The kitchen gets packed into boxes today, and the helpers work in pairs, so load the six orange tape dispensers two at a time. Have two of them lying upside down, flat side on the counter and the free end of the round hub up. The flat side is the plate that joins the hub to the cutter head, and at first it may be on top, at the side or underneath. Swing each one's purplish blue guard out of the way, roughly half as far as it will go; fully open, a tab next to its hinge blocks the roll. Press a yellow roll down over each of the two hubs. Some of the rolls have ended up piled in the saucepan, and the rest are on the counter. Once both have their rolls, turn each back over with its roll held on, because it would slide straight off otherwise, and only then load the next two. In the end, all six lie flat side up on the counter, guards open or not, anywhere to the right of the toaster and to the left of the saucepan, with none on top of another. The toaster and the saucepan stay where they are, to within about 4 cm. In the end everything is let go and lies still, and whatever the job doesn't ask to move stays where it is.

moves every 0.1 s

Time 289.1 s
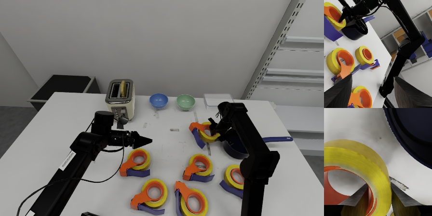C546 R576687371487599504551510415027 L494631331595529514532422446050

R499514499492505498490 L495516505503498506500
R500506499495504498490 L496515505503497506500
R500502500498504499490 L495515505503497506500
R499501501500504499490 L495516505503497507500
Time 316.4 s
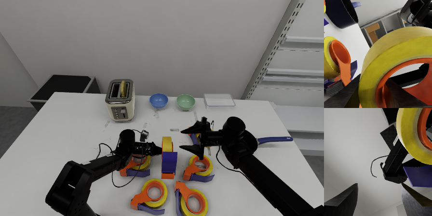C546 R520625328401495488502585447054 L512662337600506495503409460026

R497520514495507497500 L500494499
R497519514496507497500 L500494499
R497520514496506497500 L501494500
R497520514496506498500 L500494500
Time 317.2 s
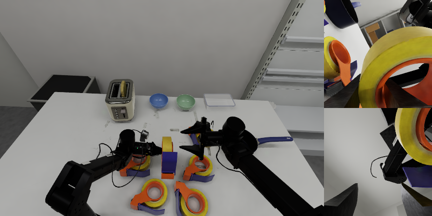C546 R520625328401495488502585447054 L512662337600506495503409460026

R497519513496506498500 L500494499
R497519513496506498500 L500494499
R497519514496507497500 L500494500
R497520514495507497500 L501494500
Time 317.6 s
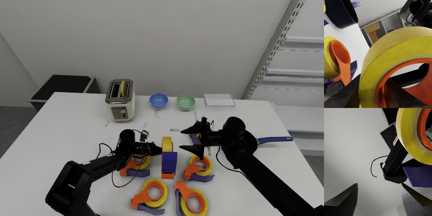C546 R520625328401494488501585447054 L512662337600506495503409460026

R500500500500500500500 L500494499
R500500500 L500494499
R499506504 L500494500
R496516513495506498500 L500494500
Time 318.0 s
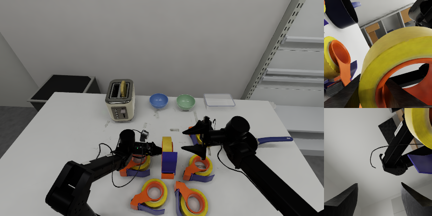C546 R521620324402493482503587452054 L512662337600506495503409460026

R496518515494507498500 L500494499
R496518515494507498500 L500494500
R496518515495507498500 L500494500
R496518516495507498500 L501494499
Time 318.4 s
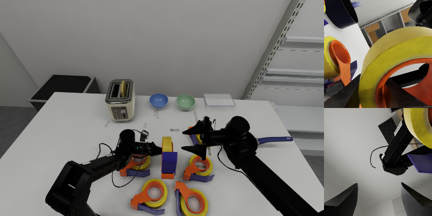C546 R521620324402493482503587451054 L512662337600506495503409460026

R496518516495507498500 L500494499
R496518516495507498500 L500494500
R496518516495507498500 L500494500
R496518516495507498500 L500494500
R496518515495507498500 L500494500
R496518515495507498500 L500494500
R497514512497505499500 L500495500
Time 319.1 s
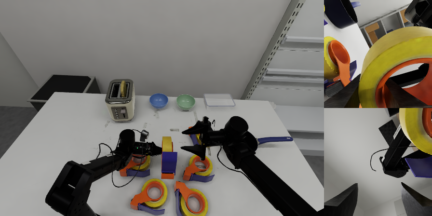C546 R520622326401494484503586449054 L512662337600505495503409459026

R497512511498505499500 L500496500
R497512510497504499500 L500497500
R497512510497504499500 L500498500
R497512510497505499500 L500498500
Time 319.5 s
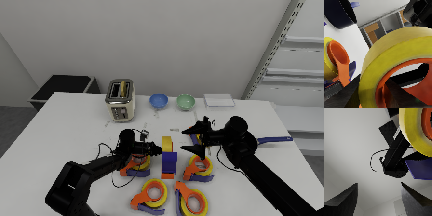C546 R520622326401494484502586449054 L512661337600505495502409459026

R498512510497505498500 L500498500
R498511510497504498500 L500498500
R498511510497504499500
R498511509498504499500
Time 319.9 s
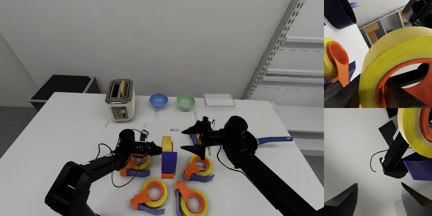C546 R520622326401494484503586449054 L512661337600505495502409459026

R498511509497504499500
R498512509497504499500
R498511509497505499500
R498512510497505499500
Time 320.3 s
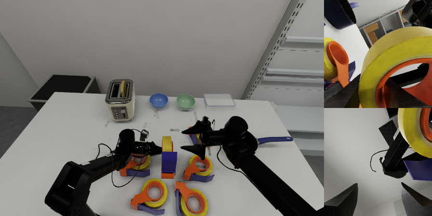C546 R520622326401494484503586450054 L512661337600505495502409458026

R498512510497504499500
R497512510496504499500
R498512510496504498500
R498512509497504498500
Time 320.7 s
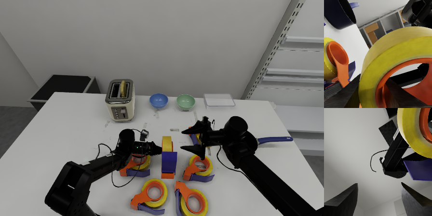C546 R520622326401494484503586449054 L512661337600505495502409458026

R498511509497505499500
R498510509498505499500
R498510510498505499500
R497511510497505499500
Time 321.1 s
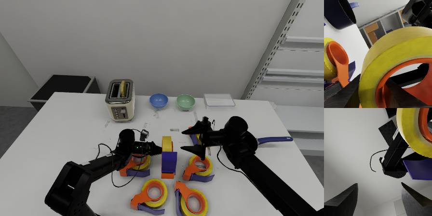C546 R520622326401494484503586449054 L512661337600505495502409458026

R497511510497504499500
R498511510497504499500
R498511510497504499500
R498511509497504499500
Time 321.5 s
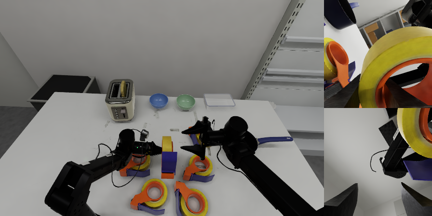C546 R520622326401494484503586449054 L512661337600505495502409458026

R498511509497504499500
R498511510497505499500
R498511510497505499500
R498512510497505499500
R498512510497505499500
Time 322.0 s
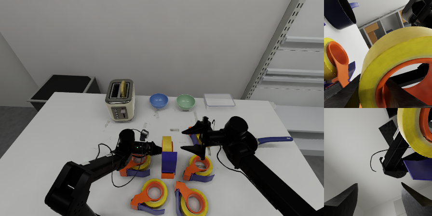C546 R520622326401494484503586449054 L512661337600505495502409458026

R497511510497505499500
R497511510497505499500
R498511510497504499500
R498511510497504498500
R498511509497504498500
R498511509497505499500
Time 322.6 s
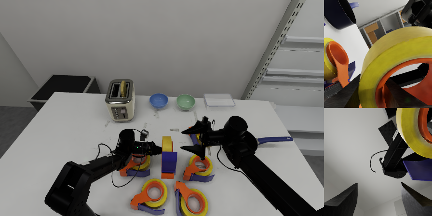C546 R520622326401494484503586449054 L512661337600505495502409458026

R498511509498505499500
R498510510498504499500
R497511510497504499500
R497511510497504499500
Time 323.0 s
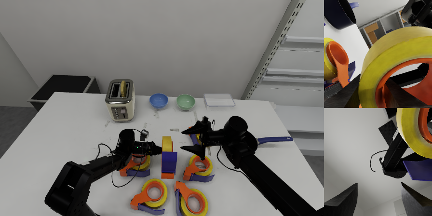C546 R520622326401494484503586449054 L512661337600505495502409458026

R498510509497505499500
R498511509497505499500
R498511510497505499500
R497512511497504499500
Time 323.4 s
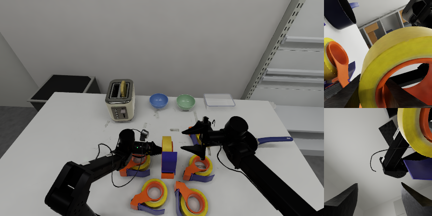C546 R520622326401494484503586450054 L512661337600505495502409458026

R497512510497504499500
R498511510497504499500
R498511509497505499500
R501517514497507497500
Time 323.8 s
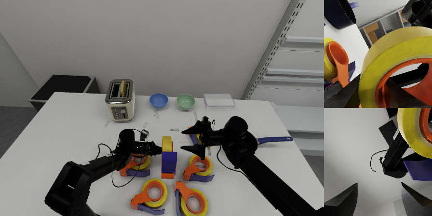C546 R520622326401494484503586450054 L512661337600505495502409458026

R508532525497513495500
R515545533497519492500
R514544529497518492500
R507531518498511494500
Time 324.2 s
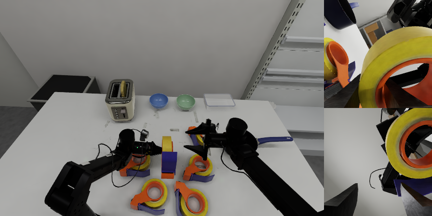C546 R525631333400500499500585448054 L512661337600505495502409458026

R501519510499506497500
R500514508498504498500
R500514508498504498500
R500514508498504498500
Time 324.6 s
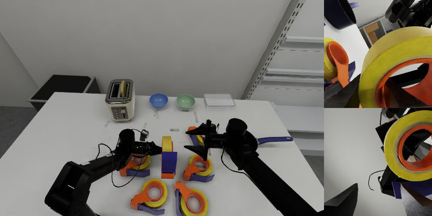C546 R525632333400500500500586449054 L512661337600505495502409458026

R500513508498504498500
R500514508497504497500
R500514508497504497500
R500514508497504498500
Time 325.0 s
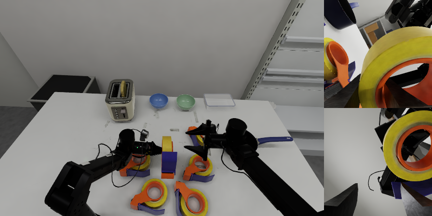C546 R525632333400500500500585448054 L512661337600505495502409458026

R500513508498504498500
R500513508498504498500
R500513508498504498500
R500514508498504498500
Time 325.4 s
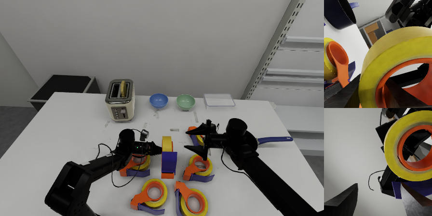C546 R525632333400500500500586449054 L512661337600505495502409458026

R500514508497504498500
R500514508497504498500
R503508503505504495517 L499504503497497508490
R506502499512504492517 L497507506494495515490
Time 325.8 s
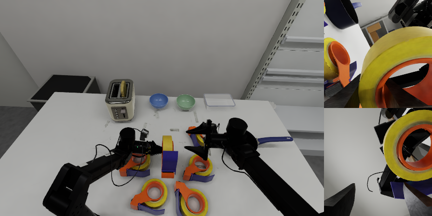C546 R525632333400501500501587450061 L512661337600507496505409459026

R508500497517503490521 L495513506491493520490
R508504497518503490513 L494519504490494521490
R508510497517503489512 L493518503490494521490
R508511496518503489506 L494515502491495521490
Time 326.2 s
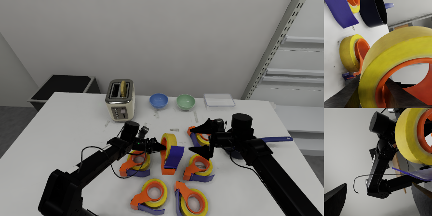C546 R529626329400509501509597476085 L509664342593536505535411471026

R508514496519503489500 L495514502491495520490
R509516496519503489500 L494515501490495520490
R509517496519503488500 L494514501490495520490
R509516496519502488500 L494513502490495519490
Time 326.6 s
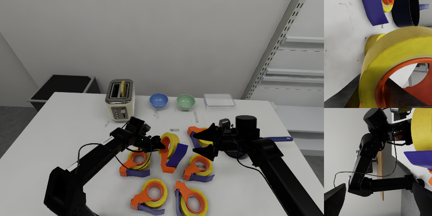C546 R532626326402517505517598501086 L507669344580560508560422484026

R509517495519502488500 L495513501490495519490
R510517495520502488500 L495513501489495519490
R510519495520502488500 L494513501489494519490
R510521496519501488500 L494512501489494519490
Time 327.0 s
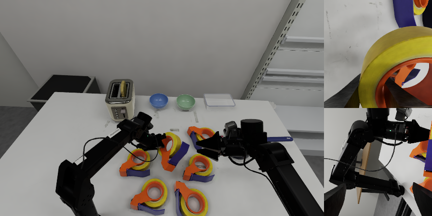C546 R535626322403524511526593527086 L505672347561579507579439496026

R508522498513501490500 L493512501489493519490
R506522501507502491500 L493512500488493519490
R504520503504502493500 L493513499488493520490
R503519503502502494500 L492513499488493520490
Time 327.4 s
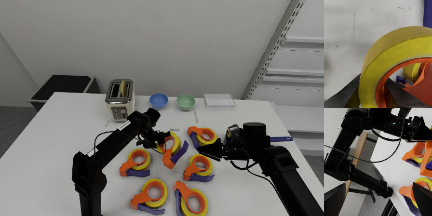C546 R536628320405527513530588537086 L503675350543590504590457507026

R503518503502502494500 L491513499488493521490
R504517504502502494500 L491513499488493521490
R504517504502502494500 L490521498488493520490
R504518503501502494500 L490528496488493520490
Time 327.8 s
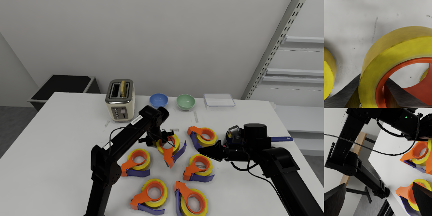C546 R537629320405527514531586541086 L501680353517599497597484520026

R503519503501502494500 L491535495491495514490
R503518503501502494500 L493537493494498507490
R504518503501502494500 L496530494496500503490
R504518503502502494500 L498522496
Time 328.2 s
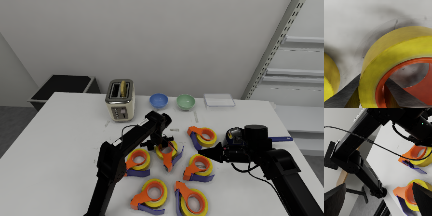C546 R537629319405528515532584544086 L500692352509599493597493523026

R504518503501502494500 L498517496
R503518503501503494500 L497516493
R503518503501503494500 L496511493497500502519
R503518503502502494500 L496508494498500502519
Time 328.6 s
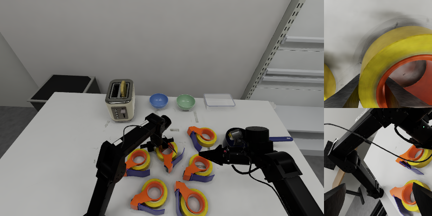C546 R538630319406529517533582547086 L501695353511599494597491523035

R503517503502501494500 L496507494497500502515
R503518503501502494500 L495506492496500503500
R504518503501502494500 L493493492496500504500
R504518503501502494500 L491478493496500504500
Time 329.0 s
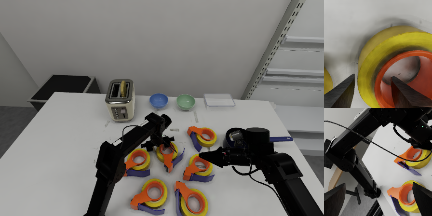C546 R538631318406529518534579550086 L502692354512599496597489523043

R503518503501502494500 L485470492495500504507
R504518503501502494500 L479471489494500505507
R503517503500502494500 L482484488494501505500
R503517503500502494500 L478487484495501504520
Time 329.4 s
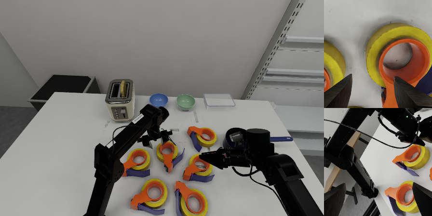C546 R538631318406530519535577552086 L498680353512599495597489523054

R503517503500502494500 L474486482495501504519
R503517503500502494500 L472485482495501504510
R503517503499502495500 L480495485495501504500
R503518503499502495500 L484499486495501504520
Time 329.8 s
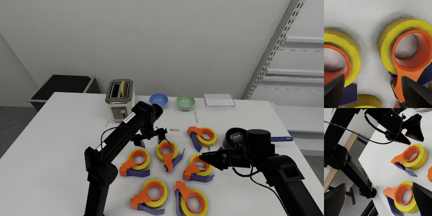C546 R539632318407530520536576554086 L492673350512599496597489523072

R503517503499501495500 L484498487496501503520
R503516503500501495500 L483496488496501503511
R503516503499502495500 L485497489496501503500
R502515503499502495500 L488501488495501503500
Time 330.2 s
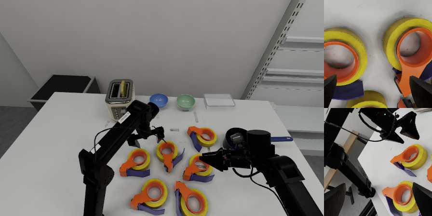C546 R539632317407531520536575555086 L488670349513599497597488523087

R502516504499502495500 L489501488496501503500
R502516504498502495500 L489501489496501503500
R503516504498502495500 L488501490496501503500
R503516503499502495500 L488502490495501504500
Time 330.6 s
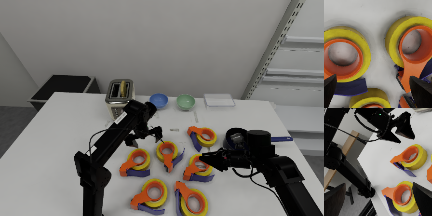C546 R539632317407531520536575555086 L486668348514599499596487523087

R503516503499502495500 L490503490495501504500
R502516504498502495500 L493505491495501503500
R502516505498502495500 L494505492496501503500
R502516504498502495500 L494506492495501503500
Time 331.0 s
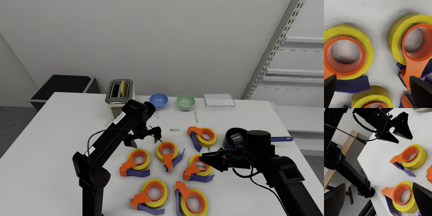C546 R539632317407531520537575555086 L485667347513599498597488523087

R502515504498502495500 L494507493495500503500
R502515504498502495500 L494506493495500503500
R502515504498502495500 L495507493495500504500
R502515503498502495500 L495507493495501504500
R503515503498502495500 L495507493495501504500
R503515504498502495500 L495506493495500503500
R503515504498502495500 L495506493495500503500
R503514504499502496500 L495507493495501503500
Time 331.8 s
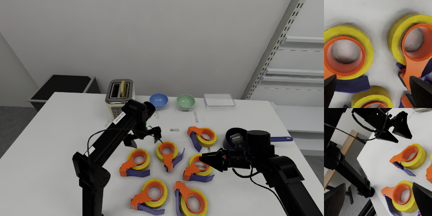C546 R539633317407531520537575555086 L485667347514599498597487523087

R502514503499502496500 L495507493495501504500
R502514504499502496500 L495506493495500504500
R502515504498502495500 L495506493496500504500
R502515504497501495500 L495507494496500503500
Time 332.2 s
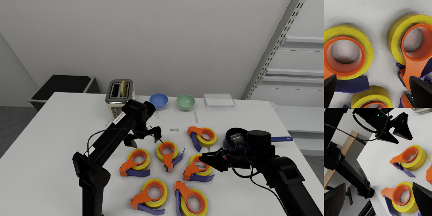C546 R539632317407531520537574556086 L485667347514599498597487523087

R502516503497501495500 L494507494495501504500
R502515503498501495500 L494507493495501504500
R503514503499502496500 L494506493495501504500
R503514502499502496500 L494507494495500504500
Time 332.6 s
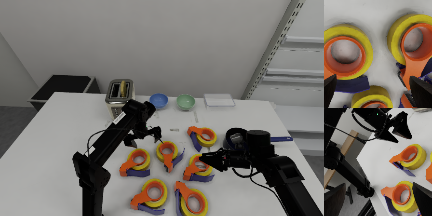C546 R539632317407531520537575555086 L485667347514599498597487523087

R502514503498502496500 L494507493496500504500
R502515504498502496500 L495507494496500503500
R502515504498502495500 L494507493495500504500
R502515504498502495500 L494506493495500504500
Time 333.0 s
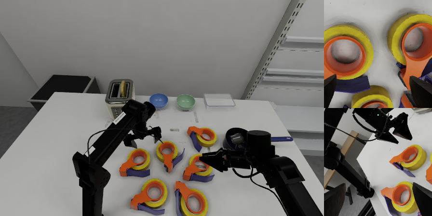C546 R539632317407531520537574556086 L485667347513599498597487523087

R502515503498502495500 L494506493495500504500
R502515503498501496500 L494506494496500503500
R502515503498502496500 L495507494496500503500
R502514503498502496500 L494507493495500504500
R502514504498502495500 L494506493495500504500
R502515504497501495500 L494506493495500504500
R503515504498501495500 L495506494496500504500
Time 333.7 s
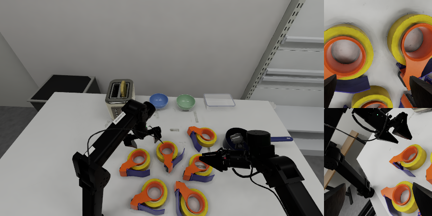C546 R539632318407531520537575555086 L485667347514599498597487523087

R503515503498502496500 L495507494496500503500
R502513502498502496500 L495507494495501504500
R502514503498501496500 L494507493495501504500
R502515503498501496500 L494506493495501504500
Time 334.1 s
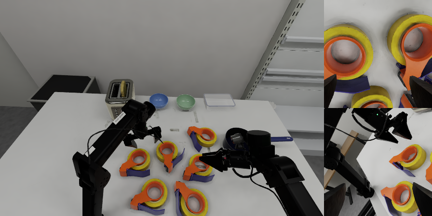C546 R539633318407531520537575555086 L485667347514599498597487523087

R502514503498501496500 L494507493495500504500
R502514503498502496500 L494507493495500504500
R502514503498502496500 L495507494496500503500
R502514503498502495500 L495507493496500503500
R502515503498501495500 L494507493495500504500
